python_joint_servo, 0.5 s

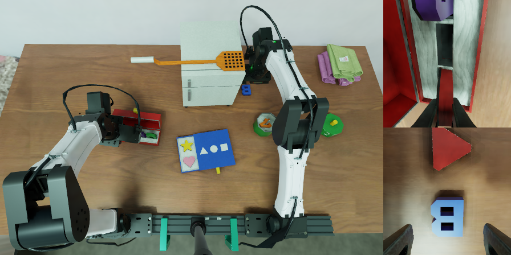R joints 5 145 132 -65 0 3, 535 -210 61, 19 0 -98, 2 -100 0, 57. L joints 6 93 51 -33 -1 104, 314 294 57, 25 5 -97, -96 14 -24, 12. Camera 67 33 794, 34 -1 -94, 0 -100 1
right.servo_j([0.091, 2.539, 2.303, -1.142, 0.006, 0.053])
right.gripper.move(0.057)
left.servo_j([0.105, 1.624, 0.882, -0.568, -0.017, 1.823])
left.gripper.move(0.012)

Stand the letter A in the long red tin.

right.gripper.move(0.058)
left.servo_j([0.104, 1.827, 1.132, -0.803, -0.005, 1.847])
left.gripper.move(0.005)
